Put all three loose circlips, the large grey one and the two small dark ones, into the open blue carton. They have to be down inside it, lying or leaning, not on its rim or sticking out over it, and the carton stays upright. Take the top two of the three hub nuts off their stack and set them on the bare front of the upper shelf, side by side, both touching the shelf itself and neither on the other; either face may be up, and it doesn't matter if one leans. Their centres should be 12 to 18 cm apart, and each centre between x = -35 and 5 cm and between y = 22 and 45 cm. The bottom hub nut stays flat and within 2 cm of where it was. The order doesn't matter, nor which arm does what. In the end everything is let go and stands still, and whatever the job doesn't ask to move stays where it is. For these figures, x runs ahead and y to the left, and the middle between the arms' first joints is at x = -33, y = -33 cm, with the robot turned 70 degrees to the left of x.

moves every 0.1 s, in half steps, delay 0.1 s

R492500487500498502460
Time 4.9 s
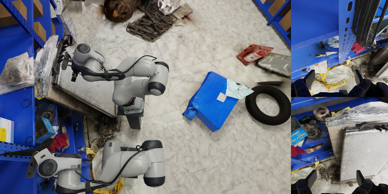C567 R370767399451587504506498600088e520722370 L362770246456590504506498600087e512721252

R483500475499496504460
R467500449501490510460
R451500422500486514460
R431502389497480518471
R420504369495476520476
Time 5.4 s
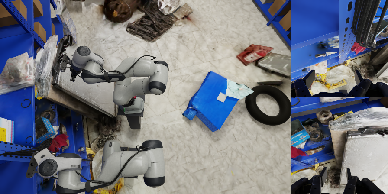C567 R364766392445584503500496600033e518720373 L362770246456590504506498600087e512721252

R413504358493476519490
R410506356491476519500
R416506367492478517500
R422506380492480515500
R434504400490484513500
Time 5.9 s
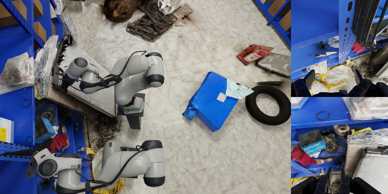C567 R350767368435575492484497599023e511713382 L362770246456590504506498600087e512721252

R444502413490488511500
R455498433493490507500
R464494444493492505500
R475490462493496503500
R482488473
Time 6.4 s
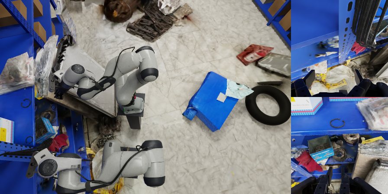C567 R343768357431571485477498597023e502706385 L362770246456590504506498600087e512721252

R488490482
R490490484
R492490485
R492490485
R492492487
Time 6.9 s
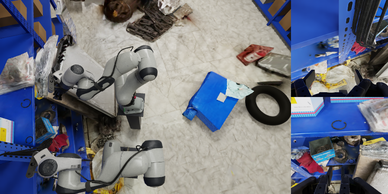C567 R342768356431571484477499597023e500705386 L362770246456590504506498600087e512721252

R493496491
R495500495
hold
hold
hold
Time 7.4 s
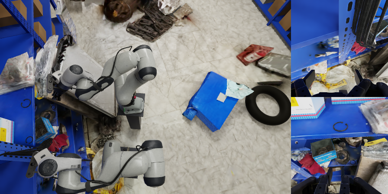C567 R341767355431571484477500597023e499705386 L362770246456590504506498600087e512721252

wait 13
R490496497502500498500
R477492491503500496500
R448488480503500490500
R423490475504502484500
R386492463503504478500
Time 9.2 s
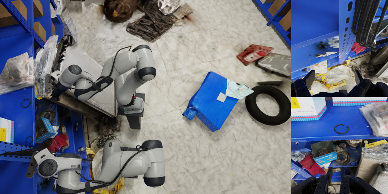C567 R339764353432571483475499597023e494702384 L362770246456590504506498600087e512721252

R357494457504506474500
R335502452504506472500
R325508451506508475500
R334516458505508477500
R347520466507508481500
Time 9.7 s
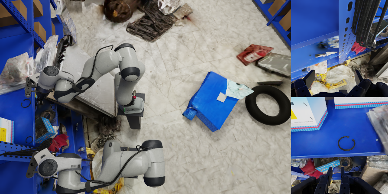C567 R316761342441579484476502597023e471694378 L362770246456590504506498600087e512721252

R372520478508508485500
R391518486508508487500
R418514494507508491500
R435512501507508493500
R456510510507508495500
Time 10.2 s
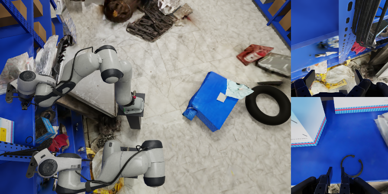C567 R298763336445582486477502597023e450693374 L362770246456590504506498600087e512721252

R473512516507508495500
R483512520507506495500
R487512520507506497500
R489512521507506497500
R489512521507506497500
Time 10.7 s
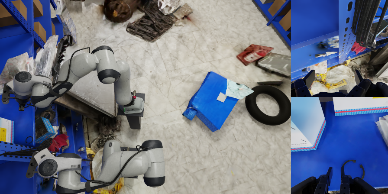C567 R296763335446583486479502598023e446694374 L362770246456590504506498600087e512721252

R489512519507504497500
R488508510
R491504505
R496502499
hold
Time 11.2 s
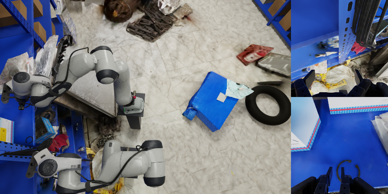C567 R295764338447584490480500598023e444694374 L362770246456590504506498600087e512721252

R504498499
R504498501
R504498501
R504498501
R504498501
R504498501
R504498501
R504498501
R504498501
R504498501
R504498501
R504498501
R504498501
R504498501
R498510500
R492520499
R490522499
R490530499
R488534498
R486536496
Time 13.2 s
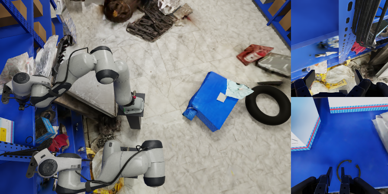C567 R295766338448585490480499598023e444694374 L362770246456590504506498600087e512721252

R484534496
R482534495
R482534495
R482534495
R484530496
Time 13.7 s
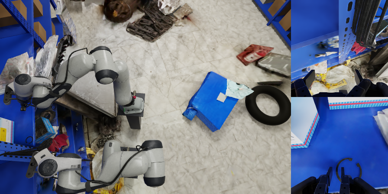C567 R295769338448585490480499598023e443694374 L362770246456590504506498600087e512721252

R484524496
R484520496
R484516496
R484514496
R486514496
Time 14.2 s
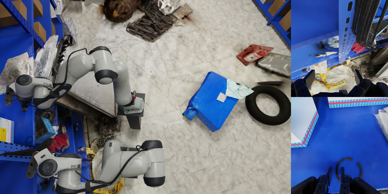C567 R295771338447584490480499598023e442694373 L362770246456590504506498600087e512721252

R490512497
R494506497
R498506500
R500506500
R500506500
R500506500500500498478
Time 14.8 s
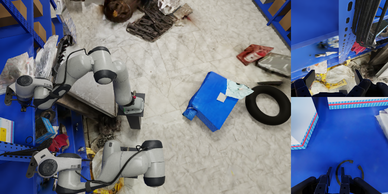C567 R293771337446584490480500598023e441695373 L362770246456590504506498600087e512721252

R500506500500500498478
R500508500500500498479
R500508502500500498495
R500496502500500498495
R500484502500500498495
R500472502
R500460502
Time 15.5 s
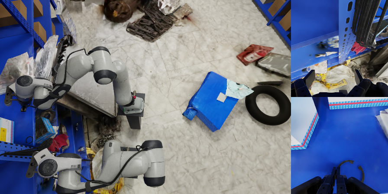C567 R293771337447584490480500598005e441695373 L362770246456590504506498600087e512721252

R500460502
R500464502
R502470502
R502476502
R502476502
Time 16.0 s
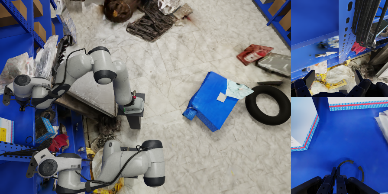C567 R293769337447584490480500598005e441695373 L362770246456590504506498600087e512721252

R502476502
R504478503
R504484503
R506490503
R508494503
R508496503
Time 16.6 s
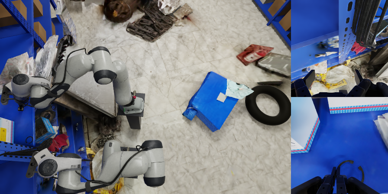C567 R292767337447584490480499598005e441695373 L362770246456590504506498600087e512721252

R508498503
R508498503
R506500503
R506504501
R506504501
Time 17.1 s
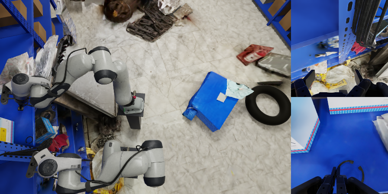C567 R293766337447584490481499598005e442694373 L362770246456590504506498600087e512721252

R504504501
hold
hold
hold
hold
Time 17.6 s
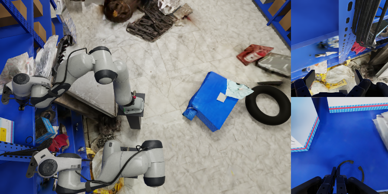C567 R294767338447584490480499598005e442694373 L362770246456590504506498600087e512721252

hold
R510492499499504506495
R520484501499508510495
R548468503493516519495
R572456506490522525495
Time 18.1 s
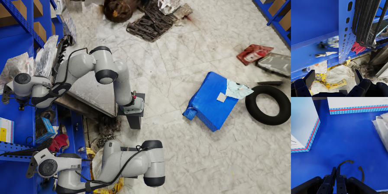C567 R294765338444582489482501598005e447694374 L362770246456590504506498600087e512721252

R600456508475534531495
R620462509465540533495
R622486511445550529495
R616506511432554521495
R596530508420558511495
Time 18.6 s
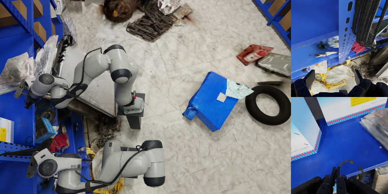C567 R311759339427566486505526597005e465693375 L362770246456590504506498600087e512721252

R577542499415558504495
R557552486411556497495
R544558478410556493495
R530564472409556489495
R519568468409558485495
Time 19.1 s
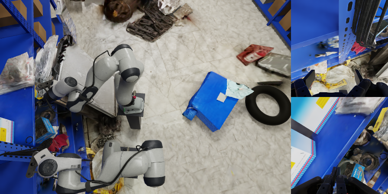C567 R323768340420557481536571561005e472694378 L362770246456590504506498600087e512721252

R503574464410558481495
R492580458412560477495
R478582456413560475495
R470582453415562474495
R462578452415562474495
